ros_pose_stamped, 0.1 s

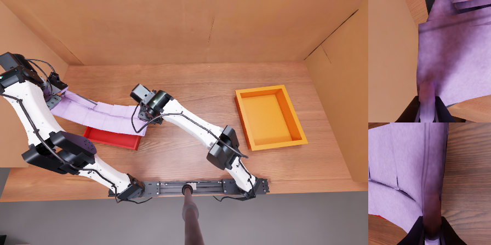R 314 195 152, 11 39 -91, -19 -89 -41, 11. L 351 600 253, 7 58 -81, -44 -71 -55, 12. Camera 63 32 796, 33 -1 -94, -2 -100 0
right_pose: {position: {x: 0.3138, y: 0.1950, z: 0.1517}, orientation: {x: -0.972, y: 0.105, z: -0.032, w: 0.206}}
right_gripper: {position: 0.0112}
left_pose: {position: {x: 0.3514, y: 0.6005, z: 0.2534}, orientation: {x: -0.925, y: 0.225, z: 0.036, w: 0.304}}
left_gripper: {position: 0.0115}

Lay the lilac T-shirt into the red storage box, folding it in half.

right_pose: {position: {x: 0.3058, y: 0.2294, z: 0.1356}, orientation: {x: -0.967, y: 0.112, z: -0.022, w: 0.228}}
right_gripper: {position: 0.0000}
left_pose: {position: {x: 0.3470, y: 0.6299, z: 0.2599}, orientation: {x: -0.920, y: 0.229, z: 0.035, w: 0.317}}
left_gripper: {position: 0.0000}
